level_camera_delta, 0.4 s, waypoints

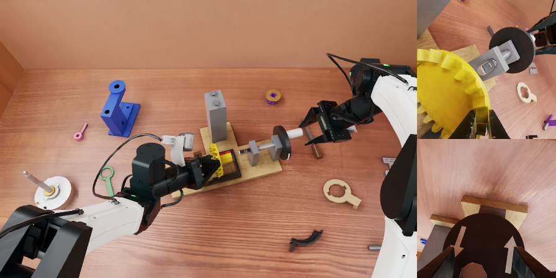R 218 648 372, -58 82 4, 23 21 -95, 46. L -26 638 290, 79 38 48, 58 -72 -38, 9. Camera 754, -5 87 49, 100 6 0

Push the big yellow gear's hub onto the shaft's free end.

R480490504497500500499 L500499501500500500491
